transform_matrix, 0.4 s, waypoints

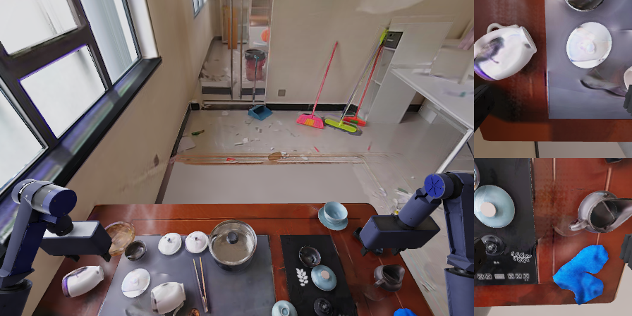R 476 -409 194, 1 0 -100, 0 -100 0, 82. L 475 409 195, 0 0 -100, -1 -100 0, 82. Base. Head 0 42. Camera 174 2 822, 75 -1 -66, -2 -100 -1
right matrix: 1.000 0.000 0.011 0.476 0.000 -1.000 0.000 -0.409 0.011 0.000 -1.000 0.194; gripper: 0.082
left matrix: 1.000 -0.010 0.004 0.475 -0.010 -1.000 -0.003 0.409 0.004 0.003 -1.000 0.195; gripper: 0.082
base: 0.000 0.000 0.000
head: 0.000 0.728

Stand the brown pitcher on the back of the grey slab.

right matrix: 1.000 0.001 0.013 0.477 0.001 -1.000 0.000 -0.408 0.013 0.000 -1.000 0.194
base: 0.021 0.002 0.000
